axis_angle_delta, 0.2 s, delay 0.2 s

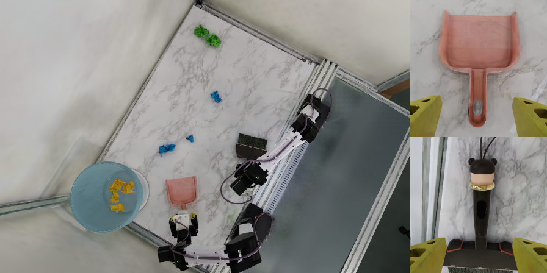R 116 98 71, 0 -2 -100, 95 30 -1, 64. L 276 402 93, 38 -51 -77, -79 -61 1, 64. Camera 282 197 1344, 7 -12 -99, -87 -49 0

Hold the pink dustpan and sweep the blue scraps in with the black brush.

right position: -0.3 1.5 -5.1; rotation: 0.38 -0.23 0.90 3.1; gripper: 5.3
left position: 0.6 0.0 -5.1; rotation: 0.88 0.47 -0.09 4.6; gripper: 5.2
